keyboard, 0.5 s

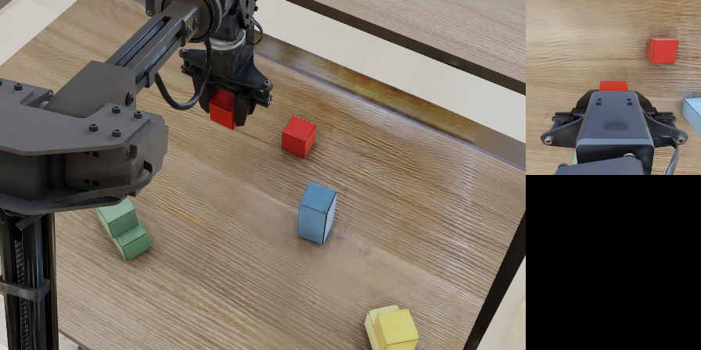R -38 506 450, -1 100 0, 88 1 -48, 29. Camera 585, 0 81 58, 100 0 0

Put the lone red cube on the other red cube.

> d51 f2 w6 q2 x13
